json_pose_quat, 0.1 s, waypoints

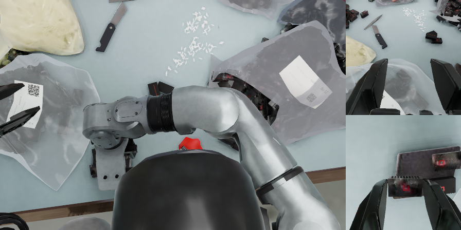R 138 123 52, -28 -2 -96, 3 100 -2, 37. L 249 272 160, 47 -79 -39, -85 -52 2, 48. Camera 109 18 698, 16 -1 -99, -9 -100 0
{"right": {"position": [0.138, 0.123, 0.052], "rotation": [0.143, -0.016, -0.990, 0.010], "gripper": 0.037}, "left": {"position": [0.249, 0.272, 0.160], "rotation": [0.278, 0.732, -0.402, 0.475], "gripper": 0.048}}

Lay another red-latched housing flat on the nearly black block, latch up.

{"right": {"position": [0.127, 0.129, 0.055], "rotation": [0.150, 0.034, -0.988, 0.013], "gripper": 0.026}, "left": {"position": [0.250, 0.272, 0.160], "gripper": 0.050}}
